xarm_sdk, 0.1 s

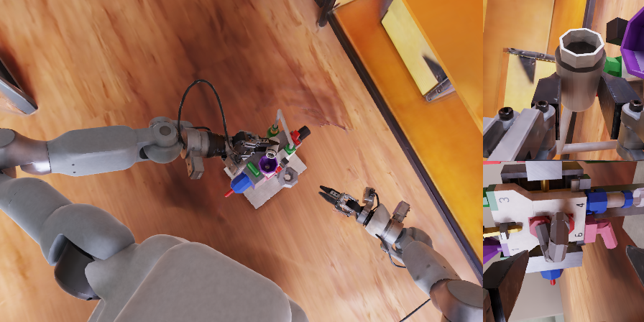R 387 -129 211, 9 98 -16, -1 -16 -99, 74. L 399 53 373, 49 -79 -38, -46 13 -88, 24. Camera 122 3 1427, 19 10 -98, 46 -89 0
right.set_servo_cartesian([386.5, -129.1, 210.6, -99.2, 0.0, -5.3])
right.set_gripper_position(624)
left.set_servo_cartesian([398.5, 52.8, 373.4, -113.2, -17.2, -140.7])
left.set_gripper_position(203)

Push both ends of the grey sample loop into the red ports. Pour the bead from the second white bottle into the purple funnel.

right.set_servo_cartesian([385.0, -136.2, 209.4, -99.9, 0.0, -5.9])
right.set_gripper_position(630)
left.set_servo_cartesian([398.4, 52.3, 372.2, -113.0, -16.7, -141.2])
left.set_gripper_position(0)
